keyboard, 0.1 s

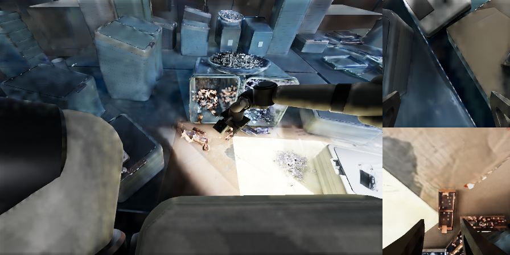R 170 480 421, 0 100 -1, -66 1 75, 36. L -420 230 125, 31 93 -21, -57 0 -82, 89. Base. Camera 531, -1 73 68, 100 1 0

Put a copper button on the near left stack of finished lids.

R> f1 x1
